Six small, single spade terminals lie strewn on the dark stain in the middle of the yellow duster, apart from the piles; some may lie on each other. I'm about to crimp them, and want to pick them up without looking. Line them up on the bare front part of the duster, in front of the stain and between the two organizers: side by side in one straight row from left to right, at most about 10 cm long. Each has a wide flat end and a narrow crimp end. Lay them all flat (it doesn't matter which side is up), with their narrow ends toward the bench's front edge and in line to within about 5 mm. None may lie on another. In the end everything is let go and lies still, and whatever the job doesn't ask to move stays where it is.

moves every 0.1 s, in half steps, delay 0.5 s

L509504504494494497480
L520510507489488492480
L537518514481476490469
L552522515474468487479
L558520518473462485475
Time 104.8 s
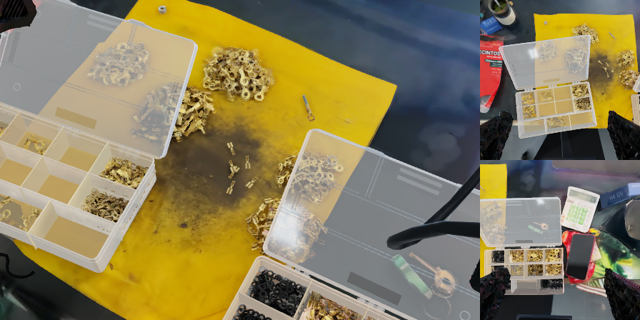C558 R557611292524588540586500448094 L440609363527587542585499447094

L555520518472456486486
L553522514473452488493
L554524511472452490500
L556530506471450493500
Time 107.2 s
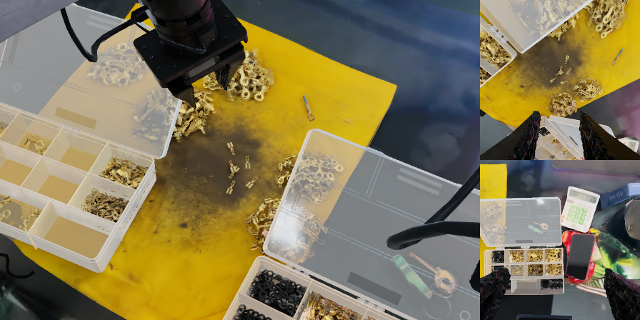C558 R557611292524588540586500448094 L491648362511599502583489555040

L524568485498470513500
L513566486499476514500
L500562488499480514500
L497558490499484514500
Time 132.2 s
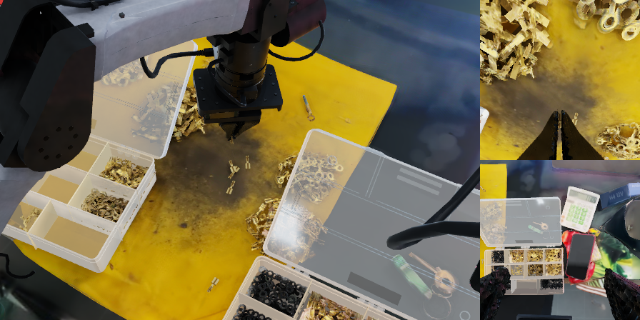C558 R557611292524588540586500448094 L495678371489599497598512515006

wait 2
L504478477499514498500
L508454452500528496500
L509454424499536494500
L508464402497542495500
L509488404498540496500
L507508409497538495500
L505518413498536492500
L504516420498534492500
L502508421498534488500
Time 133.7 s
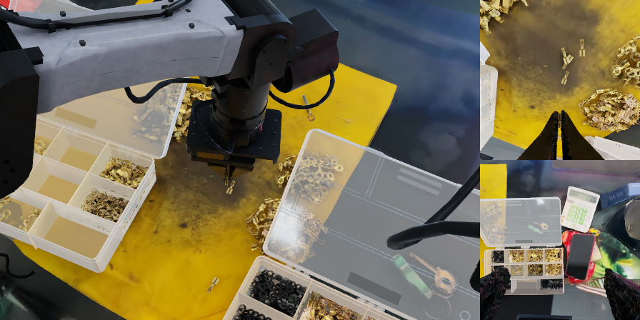C558 R557611292524588540586500448094 L493671347489599499598511487006

L487514430493534488500
L491530441493538488500
L498544455491540487500
L501548465492534489500
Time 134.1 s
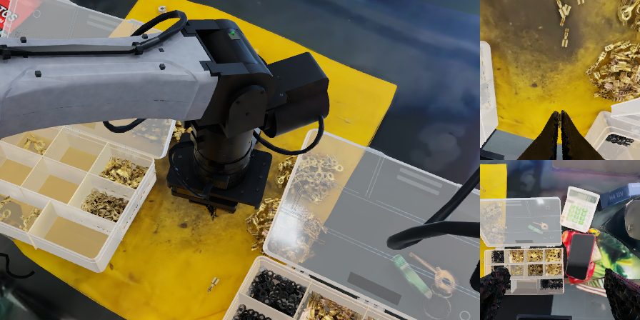C558 R557611292524588540586500448094 L489670336492600502596508472006

L512548475492524490500
L520542482494516489500
L519542485492512490500
L514538483492510493500
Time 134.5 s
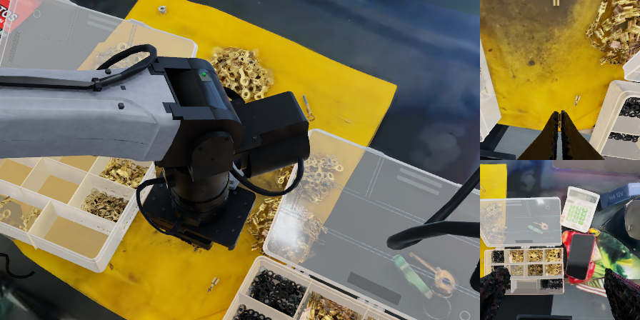C558 R557611292524588540586500448094 L485672327494600502590506457006

L508540482491508496500
L506542483491508496500
L506546481492506498500
L504546482490506499500
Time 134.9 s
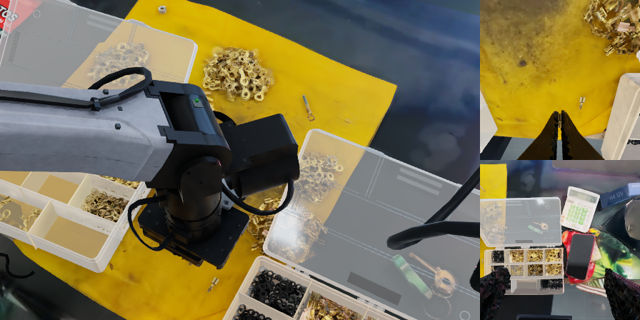C558 R557611292524588540586500448094 L485676326497600503587504450006

L506546481490506499500
L503548480491506500500
L501546481489506501500
L500542479489506501500
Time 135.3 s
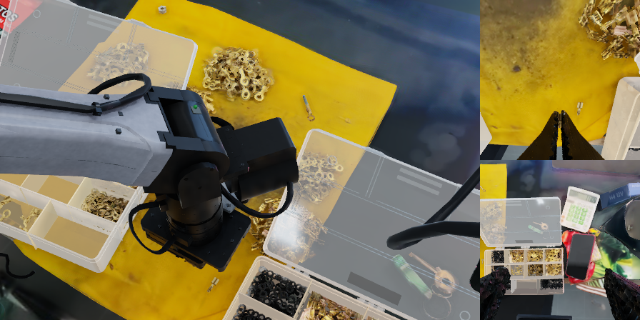C558 R557611292524588540586500448094 L485678326498600504586503449006

L500538479490506503500
L498538480490506503500
L498538480489506504500
L499538478489506504500
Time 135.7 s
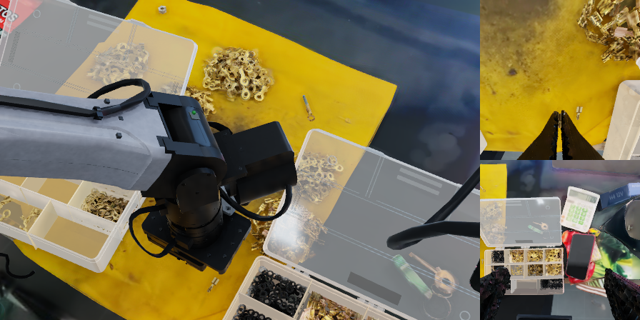C558 R557611292524588540586500448094 L486679327500600504586502449006

L498532480490506503500
L499518487494504501500
L503504494
hold
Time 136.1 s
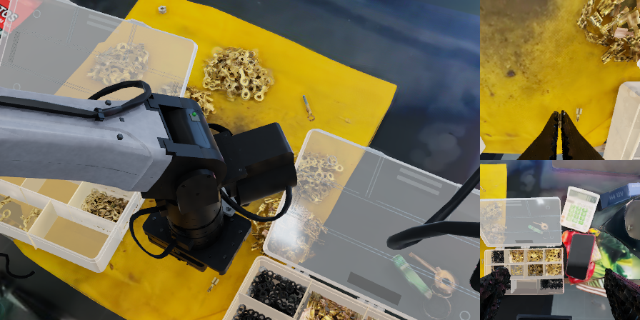C558 R557611292524588540586500448094 L486680326500600504586502449006

hold
hold
hold
L498500501500500500514
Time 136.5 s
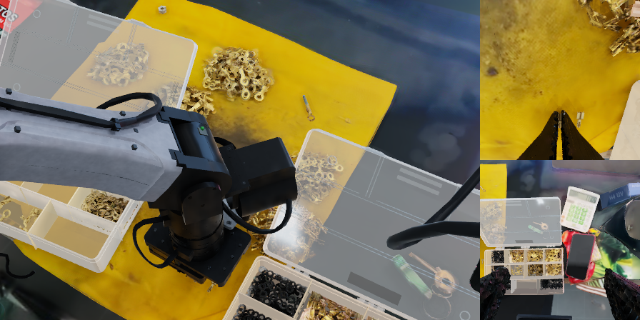C558 R557611292524588540586500448094 L486684324499600500585501447006

hold
hold
L498500501500500500491
L498500501500500500491
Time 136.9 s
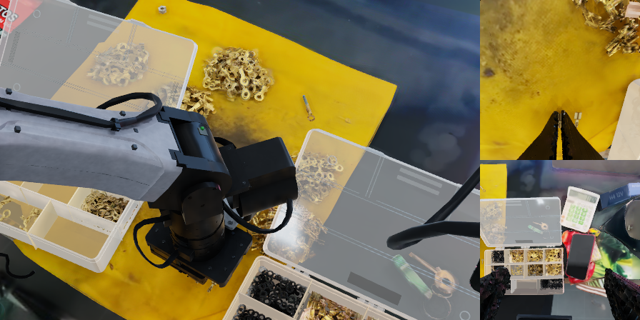C558 R557611292524588540586500448094 L486684324499600499585501447006

L498500501500500500495
hold
hold
hold
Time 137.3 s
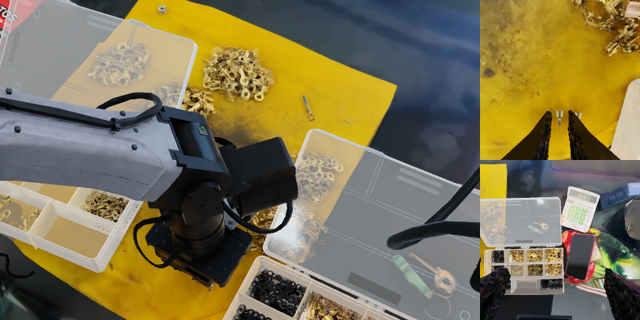C558 R557611292524588540586500448094 L486684324499600499585501447015

L504486503502500495500
L509472504504500491500
L505458504502500495500
L501444502500500500500
L501446502500546500508
L504450503501592497508
L501460502501628497500
L501462502500648496500
L504462503502658495500
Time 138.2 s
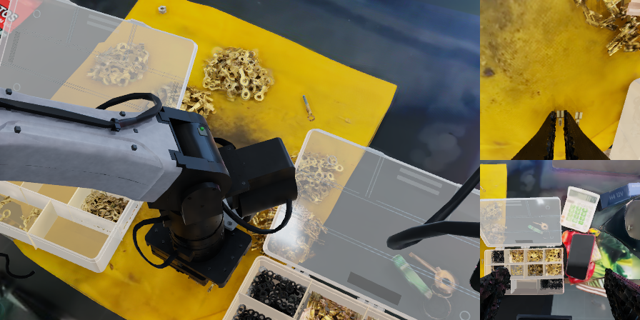C558 R557611292524588540586500448094 L485684324498600499585501447011

L506464503501664493500
L509464504501666493500
L509464504501668493500
L514464529501638493500
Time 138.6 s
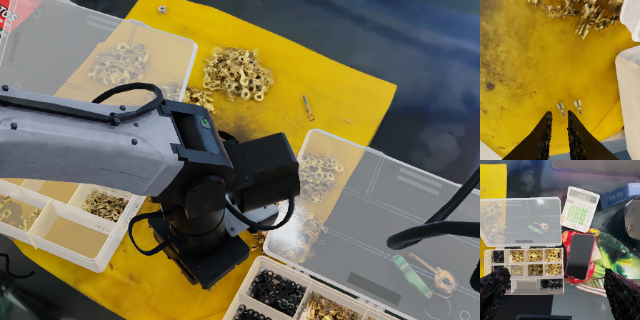C558 R557611292524588540586500448094 L485682324496600498549501413018

L518464554501608493500
L524464578502580495500
L520474594501560497500
L511488594499552503500
